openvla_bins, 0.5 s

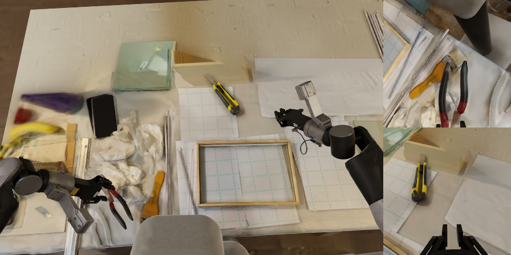R 294 -49 1078, -41 -32 85, 88 -38 28, 14. L -251 194 962, 53 30 80, -63 77 13, 33. Camera 1038, -1 -44 -90

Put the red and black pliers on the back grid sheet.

174 157 111 122 126 136 48 156 99 131 122 147 87 0
